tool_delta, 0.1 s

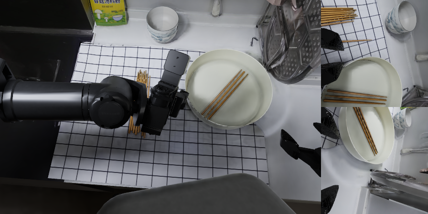R 387 643 204, -15 57 81, 98 -2 20, 92. L 50 652 320, 25 77 59, 91 1 -40, 22. Camera 771, 0 93 38, 100 0 0

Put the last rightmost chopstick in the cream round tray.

L457471506508502490501
